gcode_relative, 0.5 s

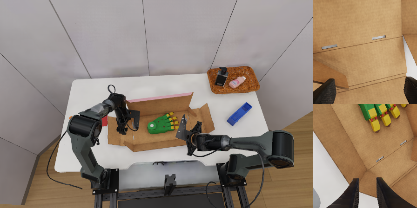R 163 -141 131, 41 4 -91, 85 -36 37, 20. L 256 200 85, -19 1 -98, -98 3 19, 80. Camera -147 23 1051, 48 0 -88, -4 -100 -2

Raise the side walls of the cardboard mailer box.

T1 G91 G1 X-22.1 Y42.6 Z-18.0 A-9.4 B-8.1 C15.0 S39.0
T2 G91 G1 X2.0 Y0.8 Z0.2 A-0.3 B1.2 C-0.3 S80.3
